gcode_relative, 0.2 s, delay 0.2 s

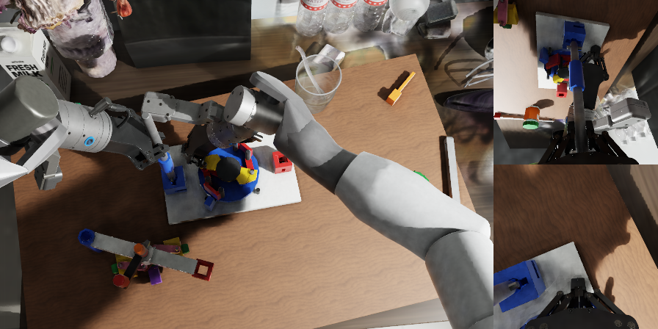R 539 52 85, 20 47 -86, 93 -38 0, 0. L 482 82 279, 9 -50 -86, 98 19 0, 14. Camera 169 19 1042, 31 -7 -95, -23 -97 0

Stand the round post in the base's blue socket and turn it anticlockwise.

T2 G91 G1 X-0.1 Y0.4 Z-3.3 A0.0 B0.0 C0.0 S0.0
